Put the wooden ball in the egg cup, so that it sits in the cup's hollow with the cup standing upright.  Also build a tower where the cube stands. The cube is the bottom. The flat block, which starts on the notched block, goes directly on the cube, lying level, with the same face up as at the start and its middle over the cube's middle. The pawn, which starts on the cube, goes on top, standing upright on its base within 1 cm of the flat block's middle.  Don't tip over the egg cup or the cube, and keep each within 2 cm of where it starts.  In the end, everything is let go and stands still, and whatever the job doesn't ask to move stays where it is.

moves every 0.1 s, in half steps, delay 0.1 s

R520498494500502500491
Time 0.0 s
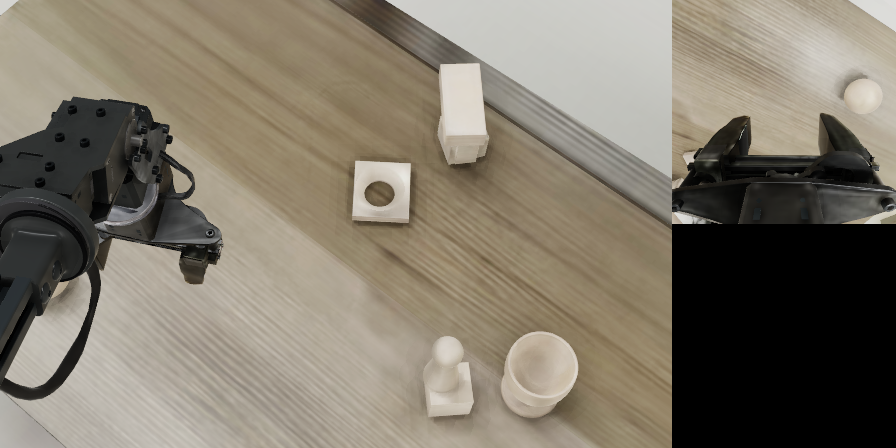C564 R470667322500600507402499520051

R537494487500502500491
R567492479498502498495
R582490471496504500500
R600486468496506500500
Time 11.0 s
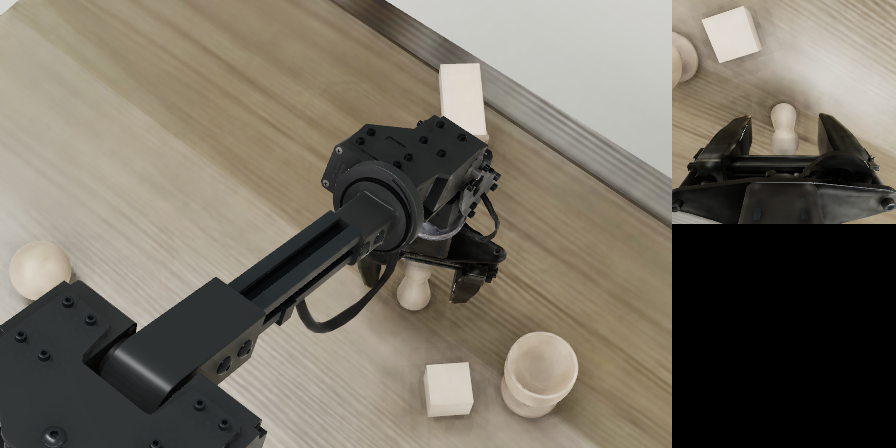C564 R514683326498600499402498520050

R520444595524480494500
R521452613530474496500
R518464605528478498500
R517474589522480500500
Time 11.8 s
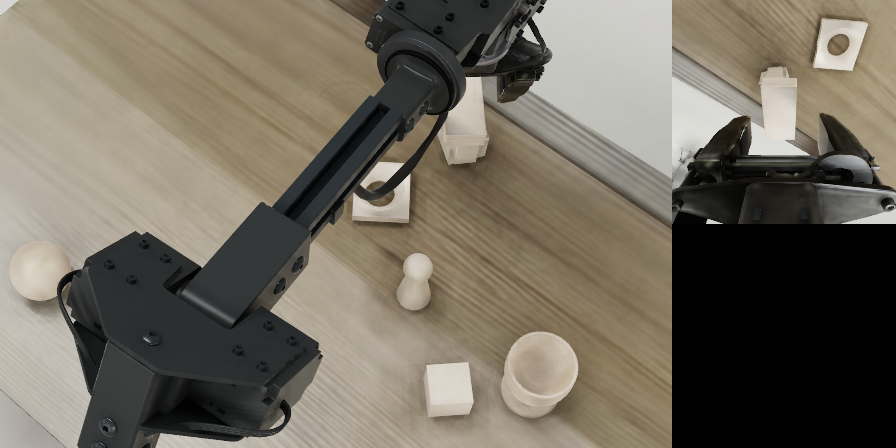C564 R521672356501597525400502497050

R508512501
R506502502
hold
hold
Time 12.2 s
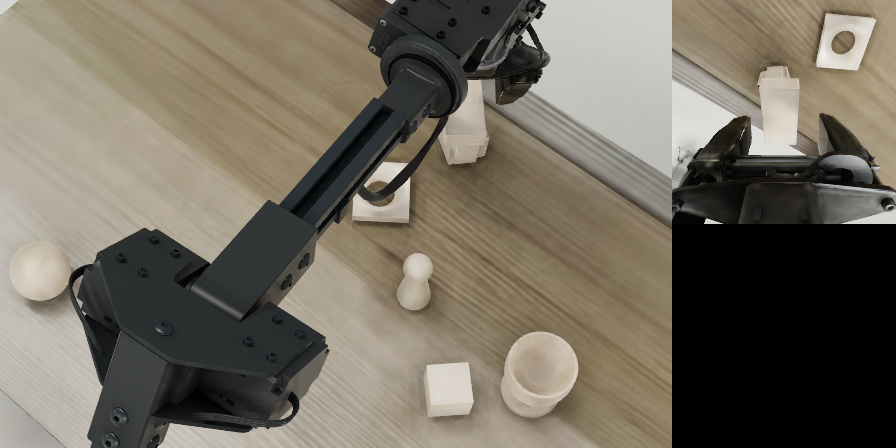C564 R521674358501597526400501497050

R502496502
R502496502
R502498500
hold
R504498500
hold
R506504500
R512510497
R512514497
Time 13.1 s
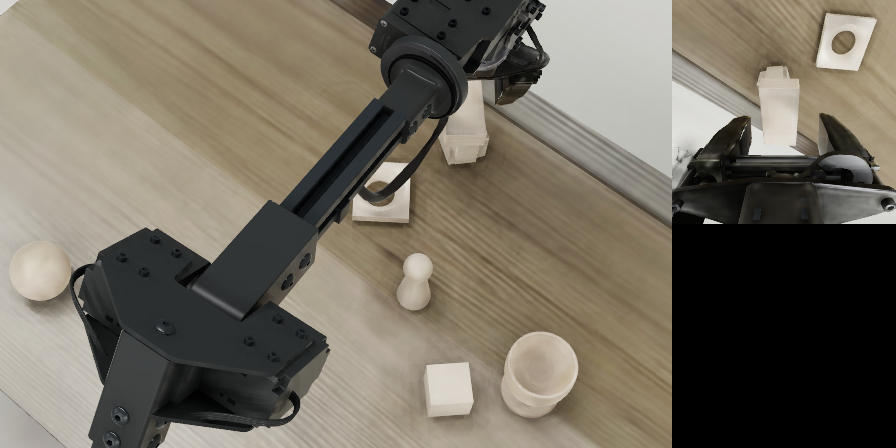C564 R521674358500596526400501497050

R510520495
R506516496
R502512498
R502506500
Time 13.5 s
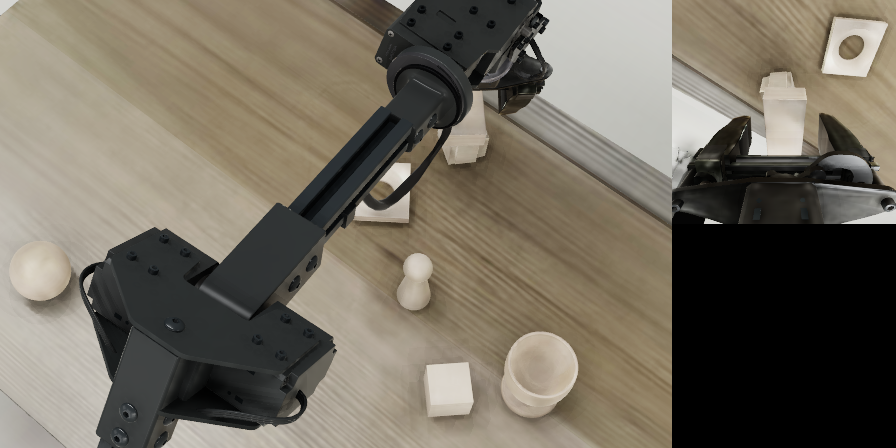C564 R522677358501596527400502497050

R500504500
R502502500500500500469
R502502500500500500469
R502502500500502500482
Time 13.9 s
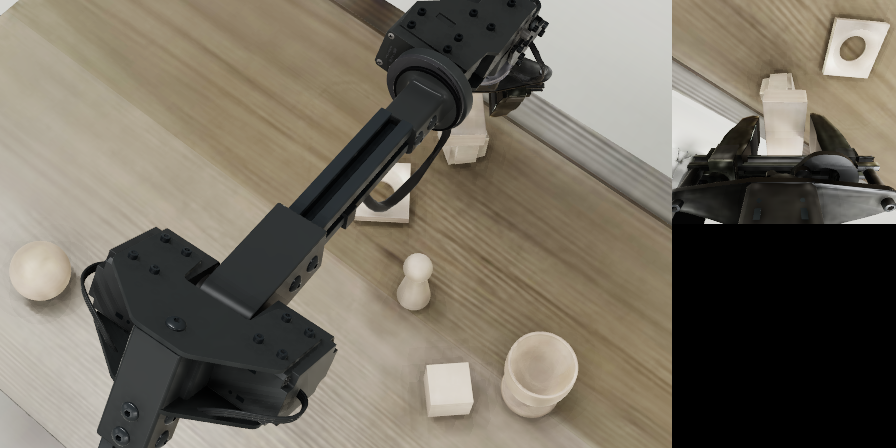C564 R522678358501596527400502497037

R502502498500502500491
R502502498500502500491
R502502498500502500491
hold
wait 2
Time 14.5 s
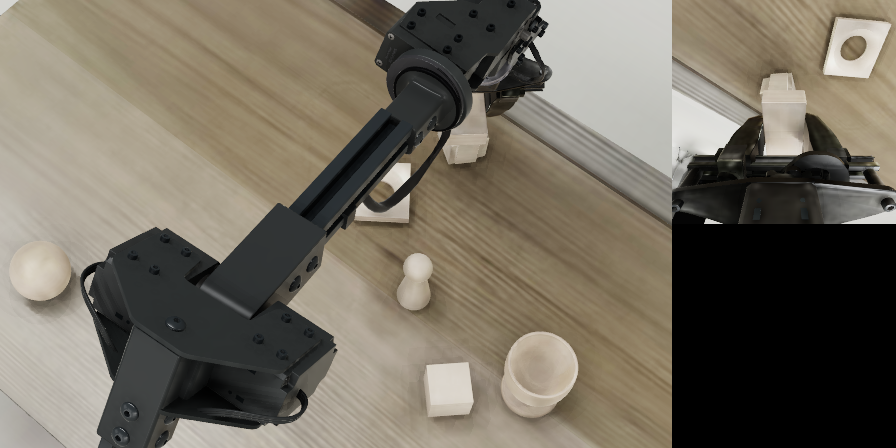C564 R522678358501596527400502497028

R504502498
hold
R506480494
R509460489
R503450460500514500490
R503450434500526500490
R500452400504544498490
R497464380504556496490
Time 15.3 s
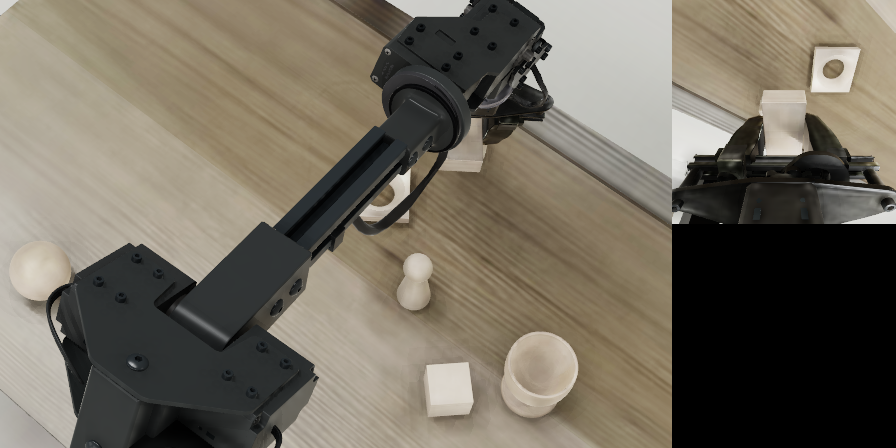C564 R521673348501597525400498509028

R493484366502562498490
R496494370504564496490
R495510380502556496490
R497518392502548496490
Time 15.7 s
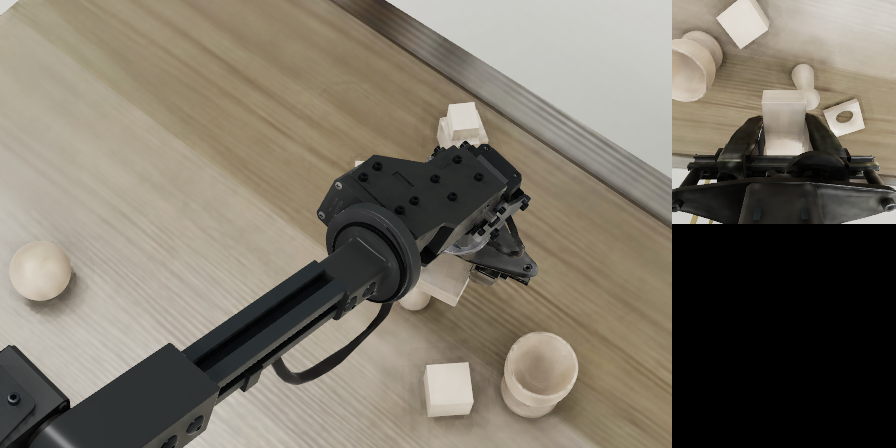C564 R519673325510597523412498547028

R498530420500534498490
R502538446500522498490
R500532478502508498490
R500526494
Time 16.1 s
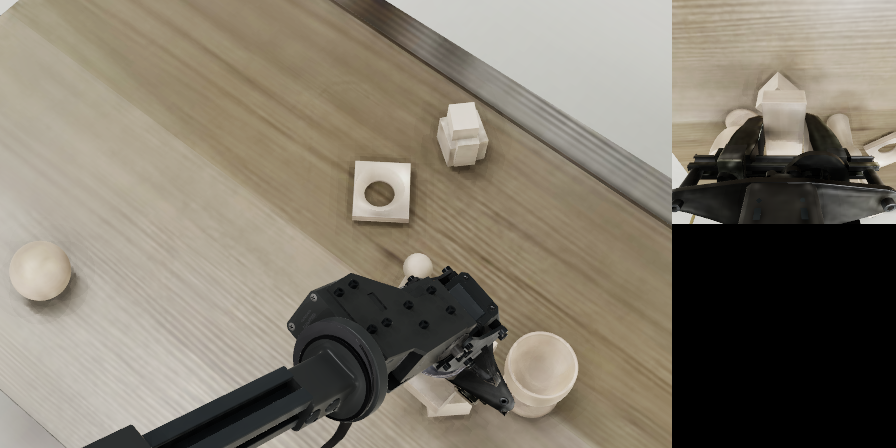C564 R518680309516597519426499567028

R502514502
R500504500
hold
hold
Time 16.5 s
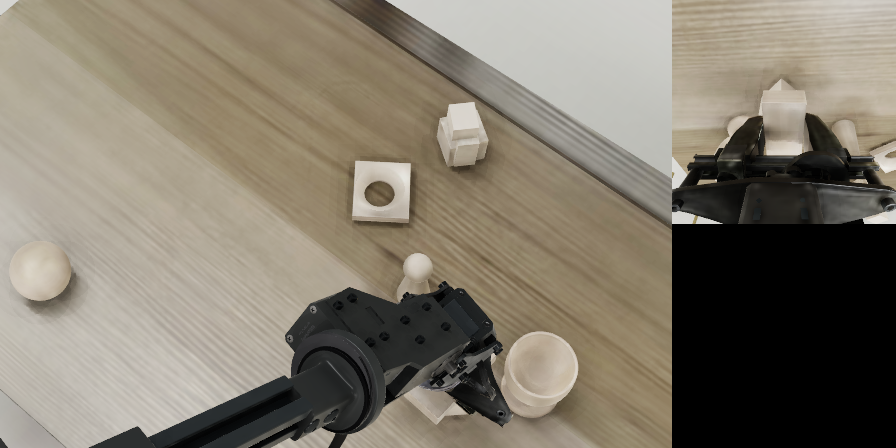C564 R518683308518596520427500568028

hold
R504502500
R506506500
R506508500
R504510498
R502506498
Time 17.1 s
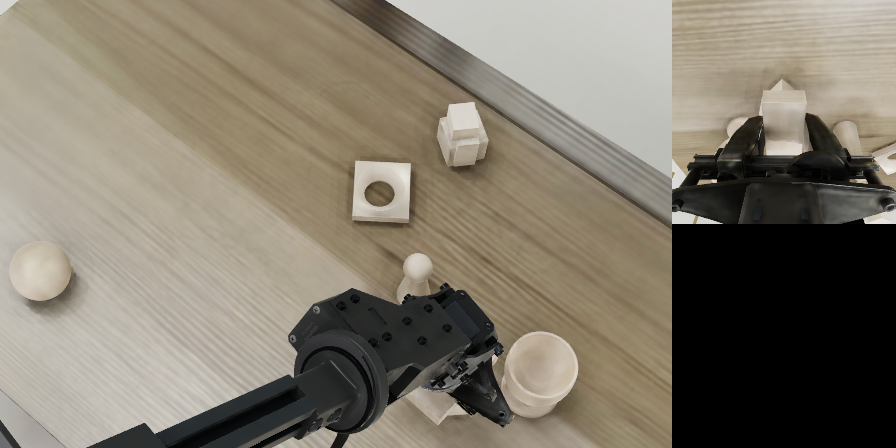C564 R518684308519596520427500568028

R500504500
R500502500498500500516
R500502500498500500516
R500500502500500502511
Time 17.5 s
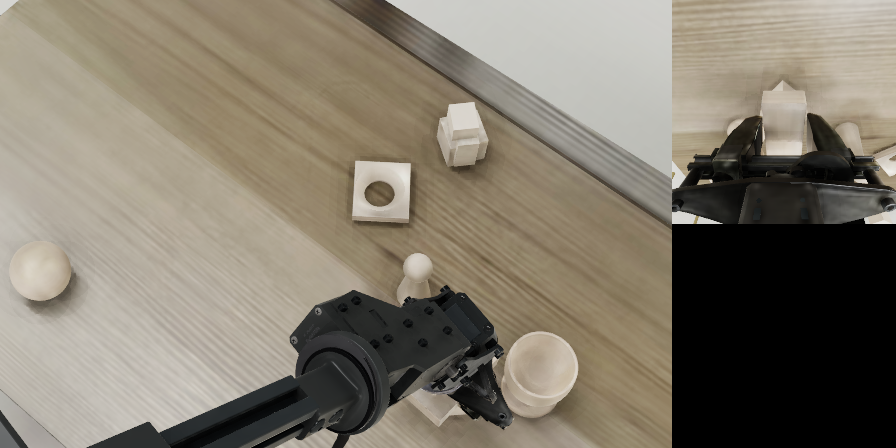C564 R518684308519596520427500568033

hold
hold
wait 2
R500478504500498500500
R496458506
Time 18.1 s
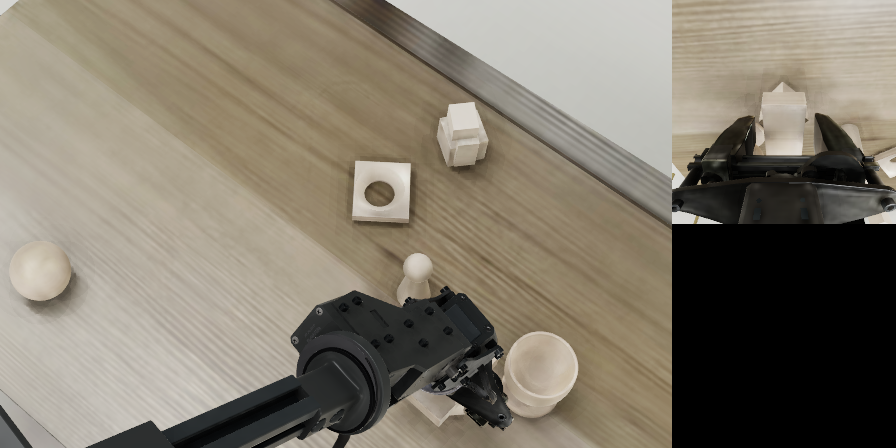C564 R518685307517597519427500568044

R492442529496484502500
R492432549490470505500
R484446572483452509500
R478464582475440514500
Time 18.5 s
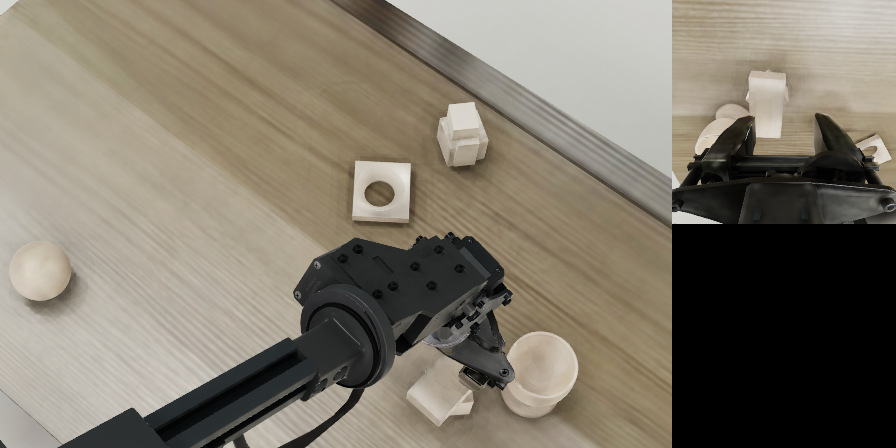C564 R516675313508599514419499558044

R480496574479454510500
R483520564484468505500
R493528533490482503500
R501532510
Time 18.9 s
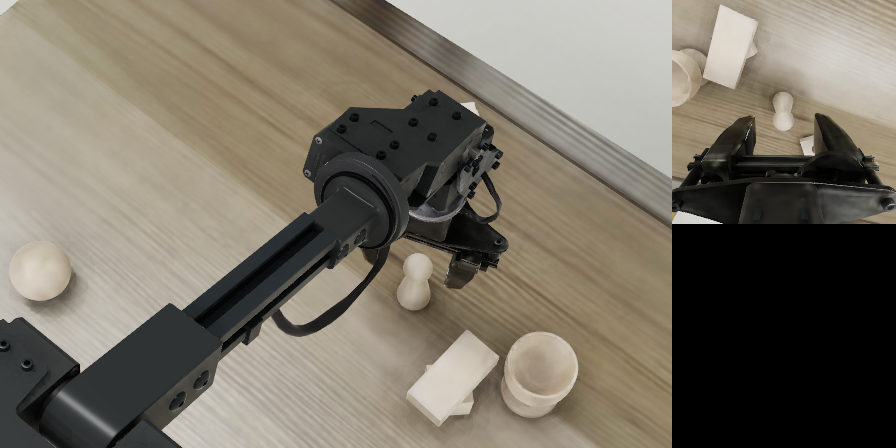C564 R512674325499600502406498533044

R504518500
R504504500
hold
hold
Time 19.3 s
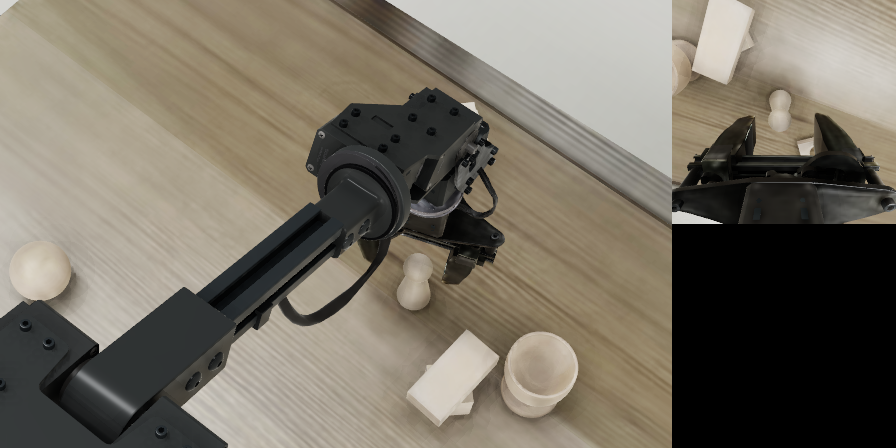C564 R512676326499600502405499531044

R504510498500500500500
R508520497
R506530498
R502534496
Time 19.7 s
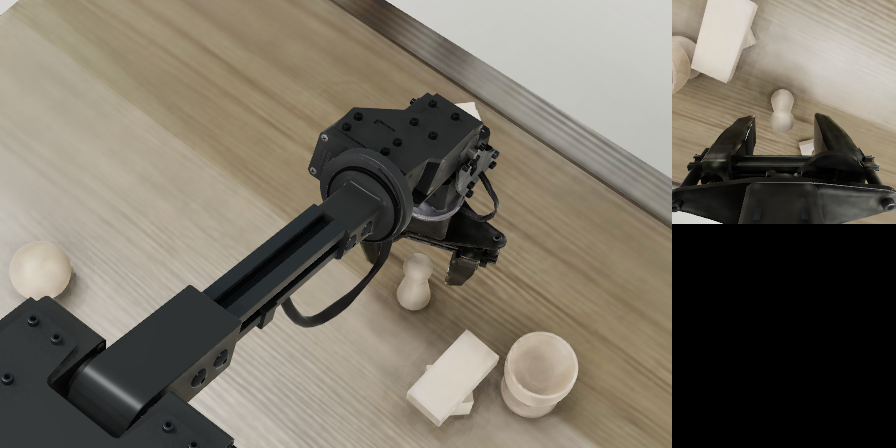C564 R513679327500600502405499530044

R500528496
R500522496
R500512498
R498508500
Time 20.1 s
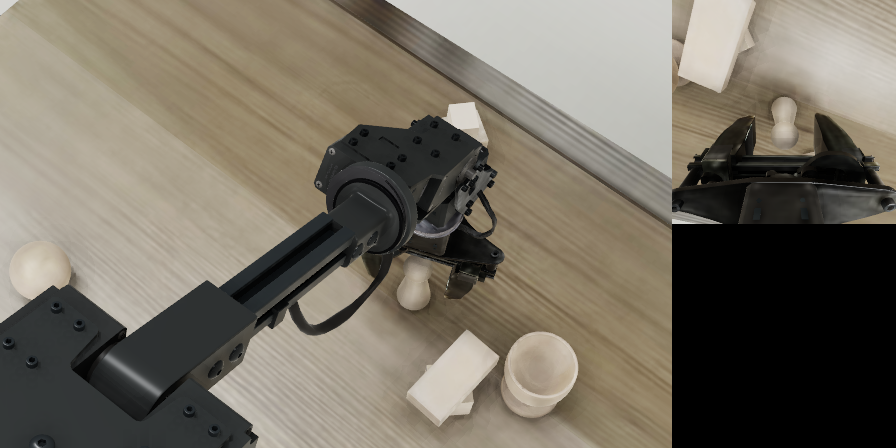C564 R513684326500600502405499531044

R500502500500502500466
R500502500500502500466
R500500500500502500480
R500500498500502500492
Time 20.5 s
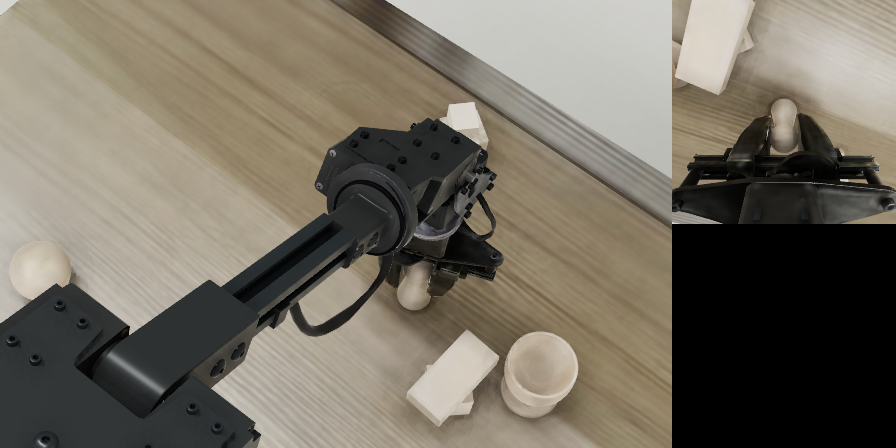C564 R513684326500600502405499531019

R500500500500500500492
R500502500500500500492
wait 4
R500482500
R500464500
R505440490
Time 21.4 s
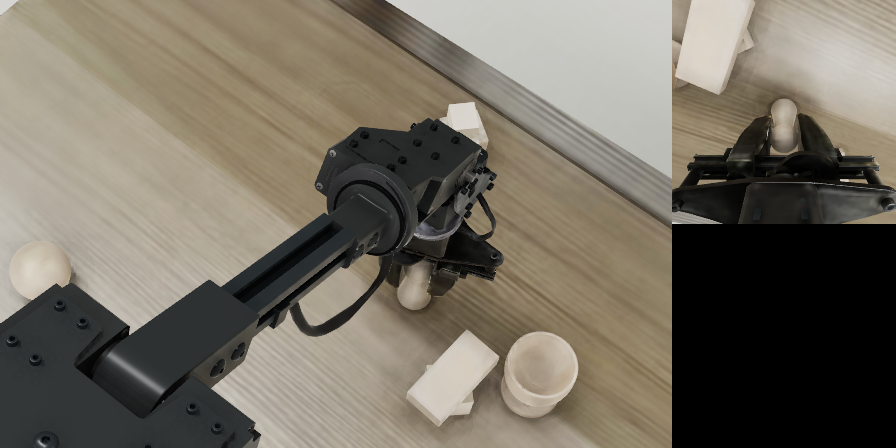C564 R513684326500600502405499531019

R511424483502504500490
R522420468506504496490
R524432452504502496490
R525452438
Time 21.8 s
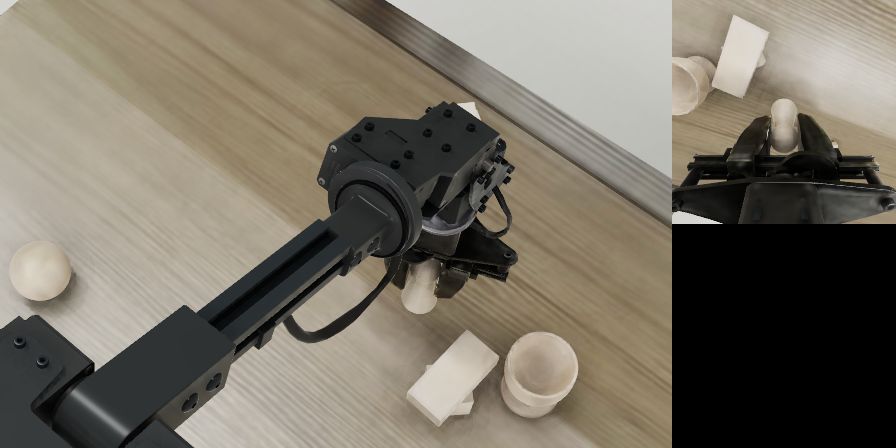C564 R514673321498600500405498531019

R523468430
R518494442
R513510459
R504518480502500500490
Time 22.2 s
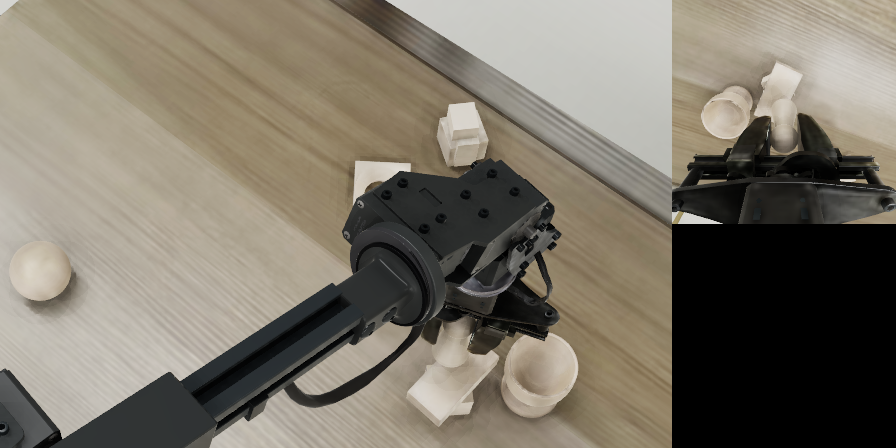C564 R518670310498600500405498532019

R500518496502498500490
R498508502
hold
R498496500
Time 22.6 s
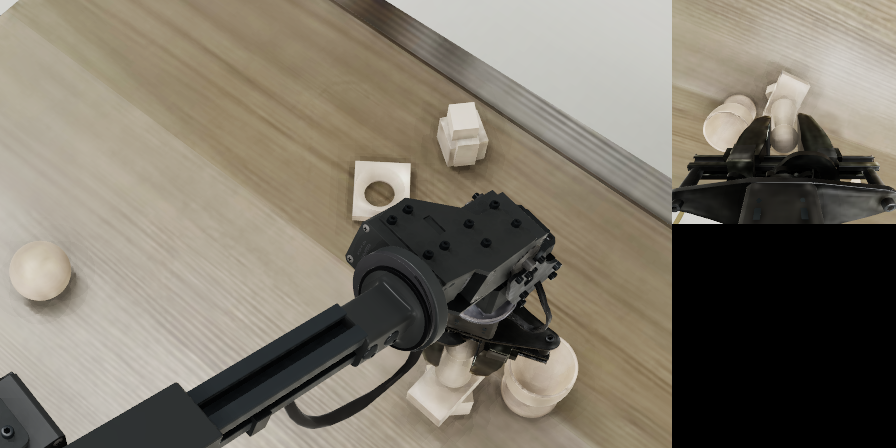C564 R518672308499600501405499532019

R500496500
R500496500
R500496502
R500496502
R500496502
R500496502
R500496502
R500494502
R500494502
hold
R500496502
R500496502
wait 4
R502500502
R504504502
R502508502
R502508500
R502504502
R500504500
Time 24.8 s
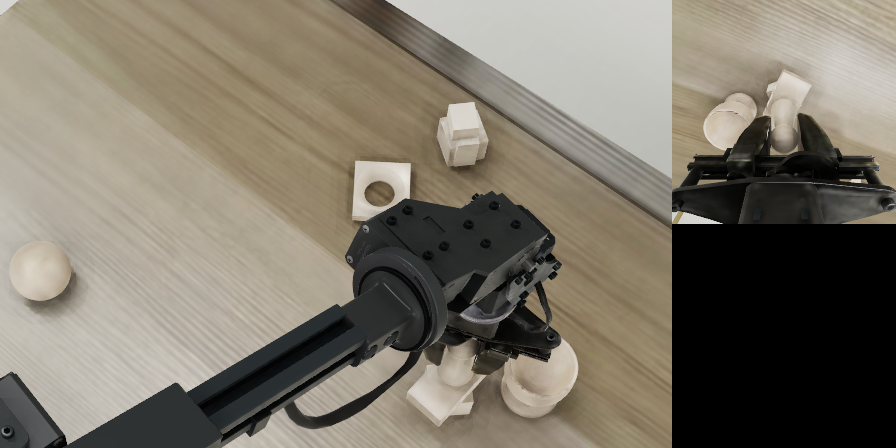C564 R519673308500600501405500531019

R500504500500500500520
R500504500498500500520
R500502500500500500513
hold
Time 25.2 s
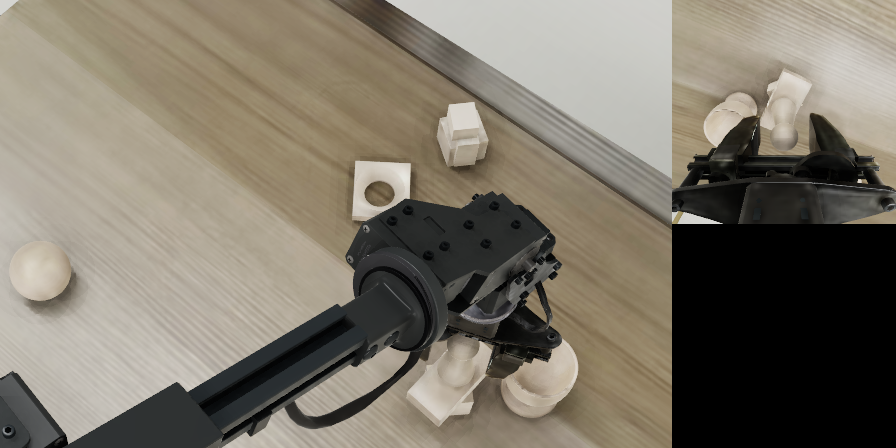C564 R519673309500600502405500531036

hold
hold
hold
R500482500498500500513
R500460500498500500513
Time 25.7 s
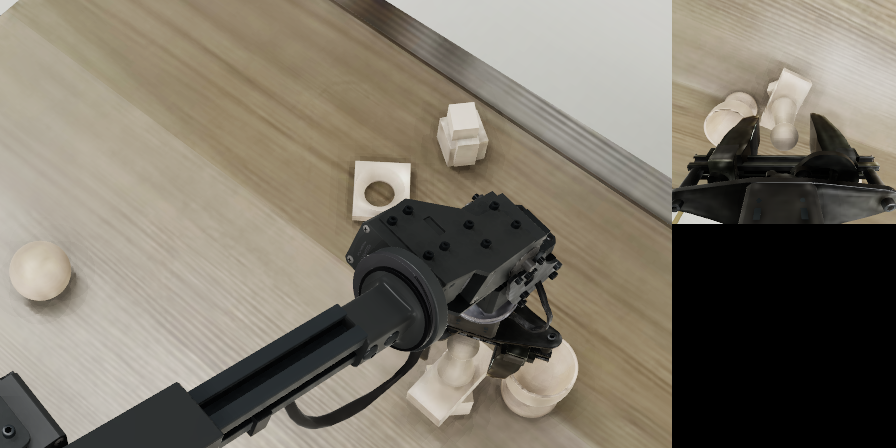C564 R519673308500600501405500531040

R490442505500496500507
R485430511502494498500
R463444517504490496500
R444468523504486496500
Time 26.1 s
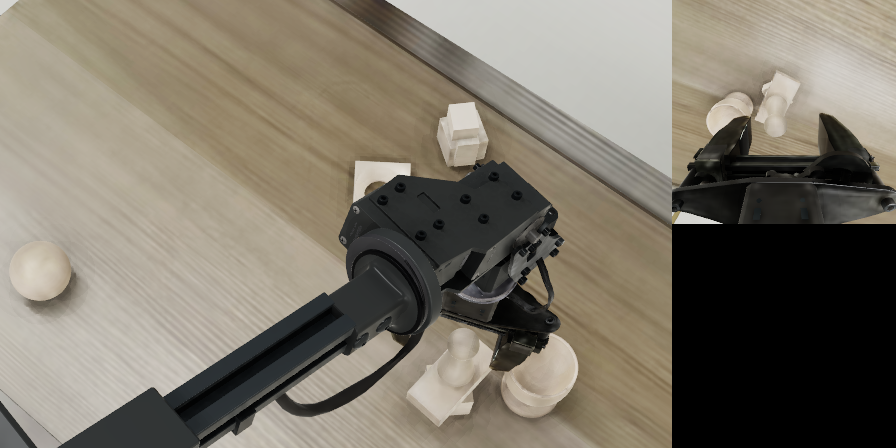C564 R516664309498600499404498529050

R414492527502478498500
R390514529500474500500
R378520534500468500500
R372520534500462500500
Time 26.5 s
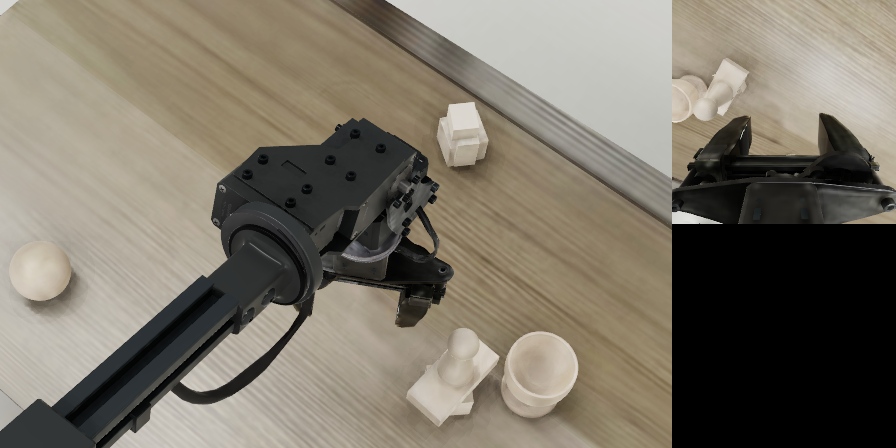C564 R499664314499600500401499514050

R370520534502460500500
R370520532502460500500
R370522532500462500500
R370524530498464500500
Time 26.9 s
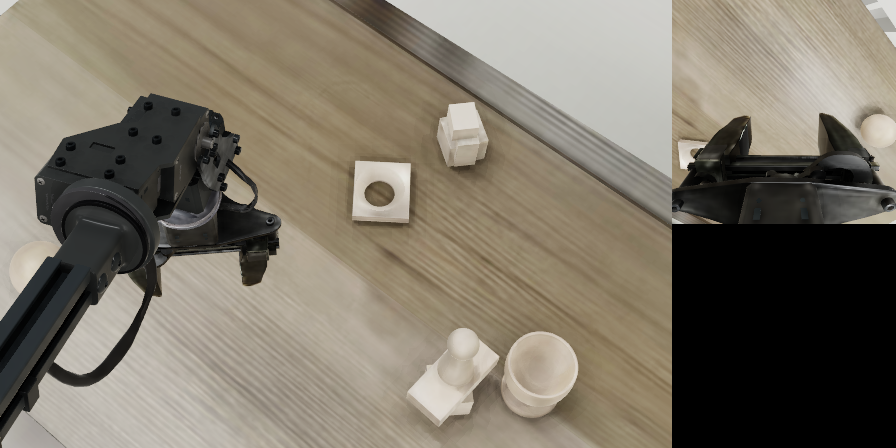C564 R478668320499600500400499491050

R376524528498468500500
R384526527500472500500
R412536523500480500500
R435542519500486500500
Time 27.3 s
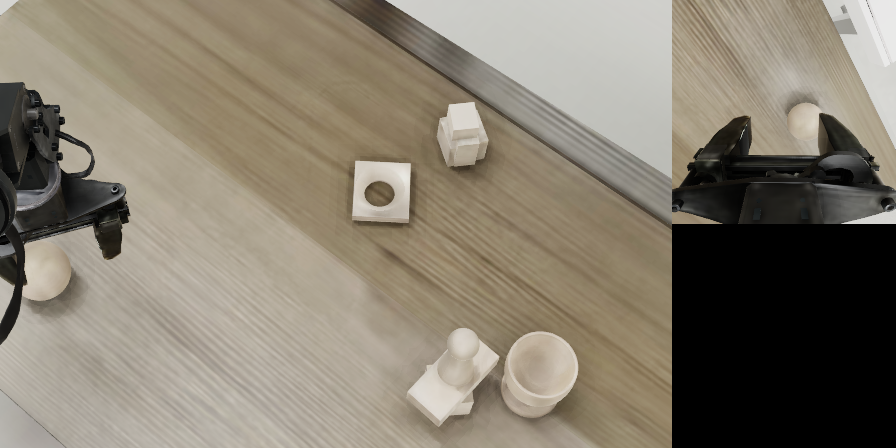C564 R452674326499600500405499468050

R469540510
R492534505500502500500
R500518504
R500506500
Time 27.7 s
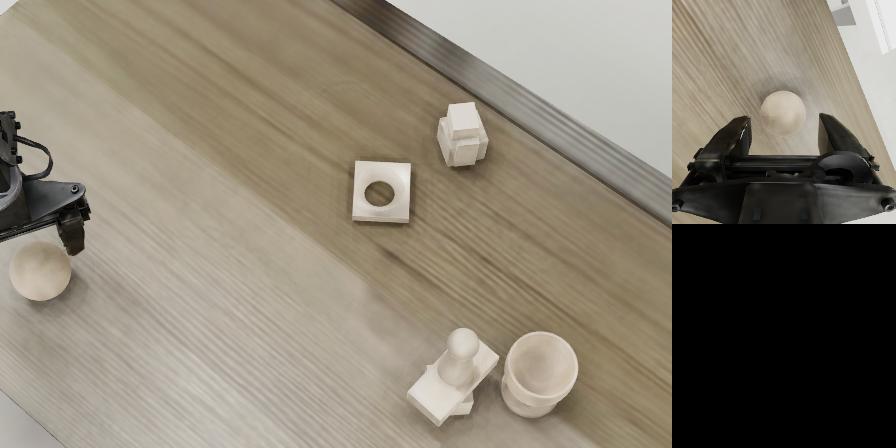C564 R446680329499600501407499464050

hold
hold
hold
R500512498
R500524498
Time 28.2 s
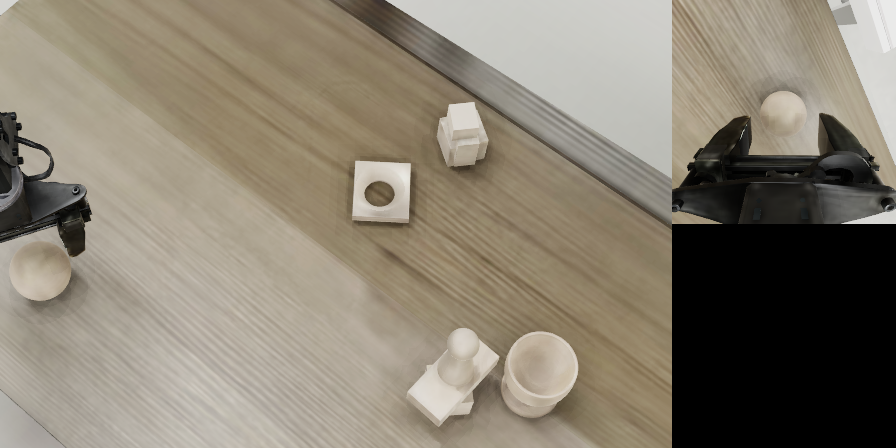C564 R446681329499600501406499465050

R500536498
R502540498
R502534496
R500526496
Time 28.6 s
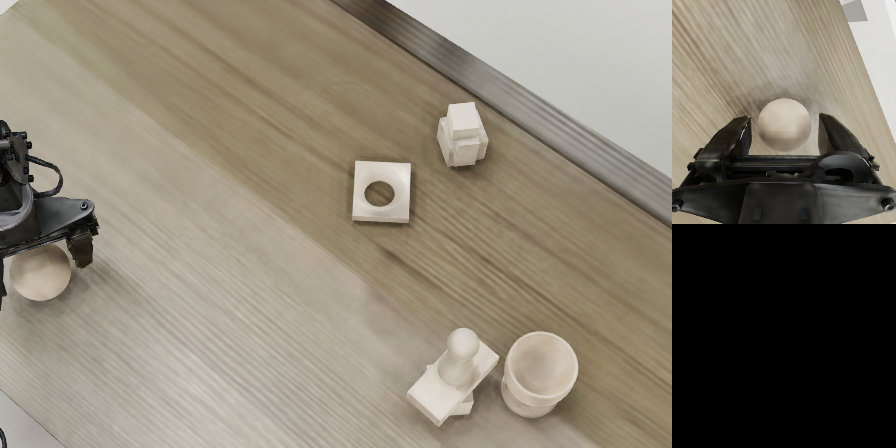C564 R446687329499600502406499465050

R500516498
R500510498
R500504498500500500482
R500502498500500500482
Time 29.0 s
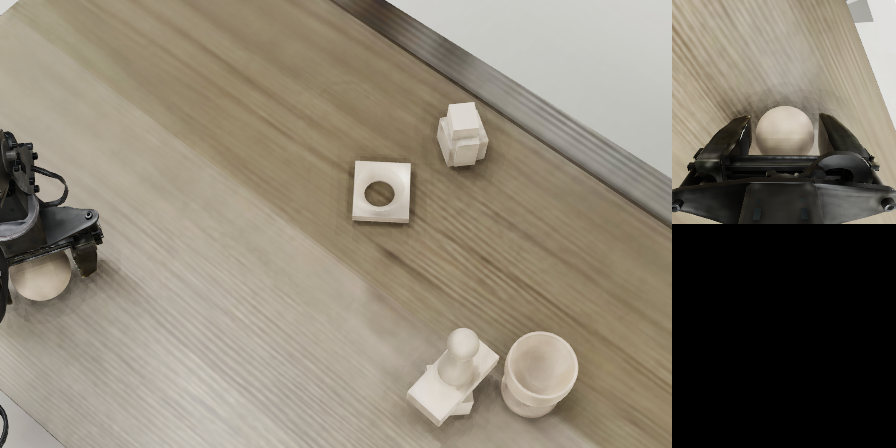C564 R446690329499600501406499465046

R500502498498500500490
R500502500498500500491
R500502500500500500491
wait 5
R508480499500502500490
R514460499
R545446490500510500490
R579438488504520500490
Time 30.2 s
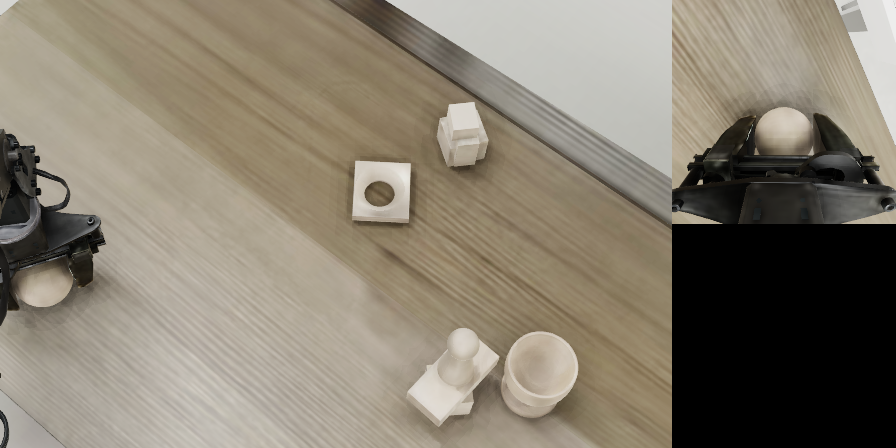C564 R448688327499600498406499467042

R609440481504530500490
R622446472502536500490
R630446470502542500490
R630446470502546500490
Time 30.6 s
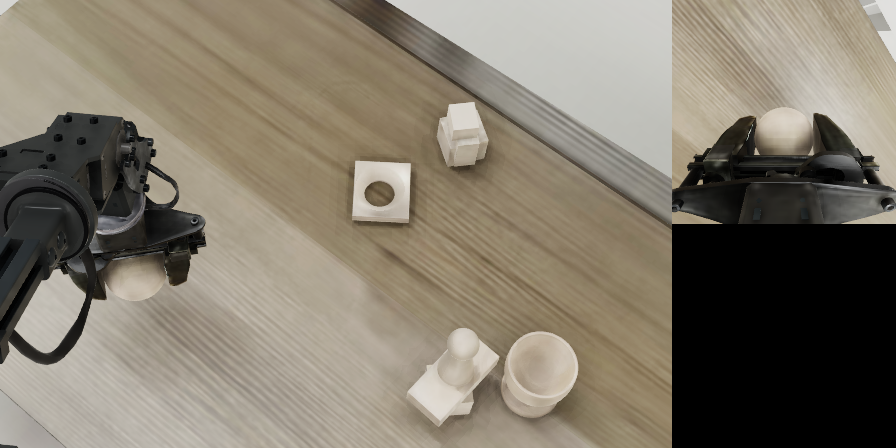C564 R469678323499600499401499486042

R630446472502548500490
R632444476504550498490
R630444474506550498490
R630444472504550498490
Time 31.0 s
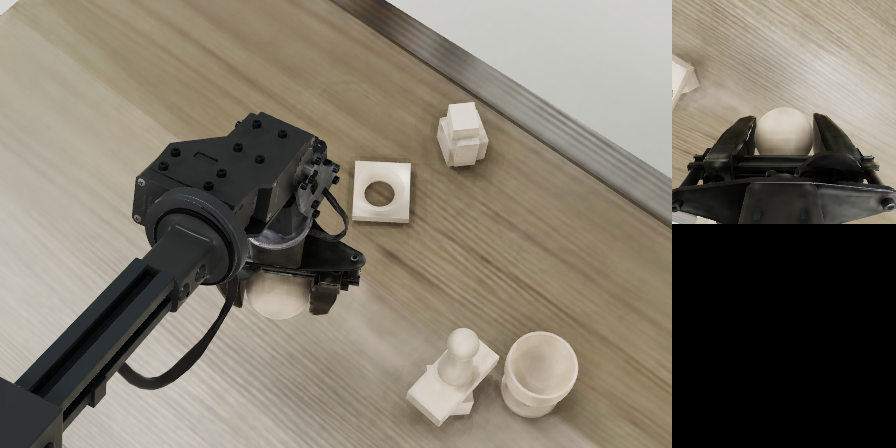C564 R493669317498600499402498518042

R628446468502548498490
R628452468502546498490
R614460471502540498490
R600466474500536498490
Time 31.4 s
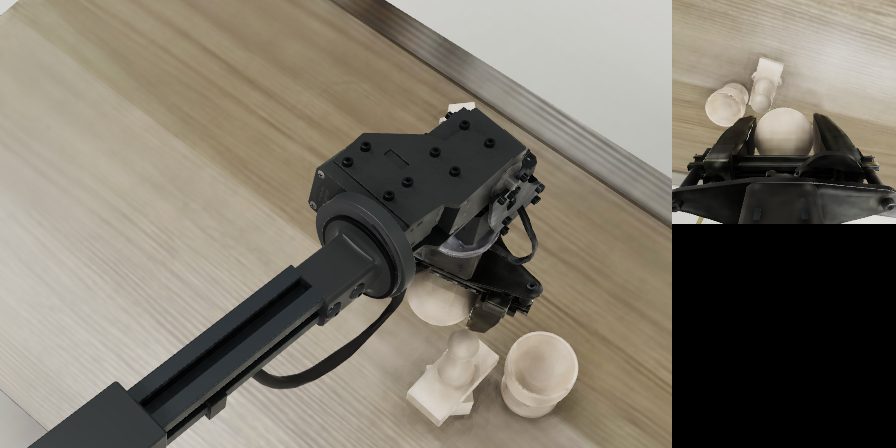C564 R517658312500600501411499546042

R577490480500528500490
R561514483500520500490
R533550489500520500490
R518574495500522498490
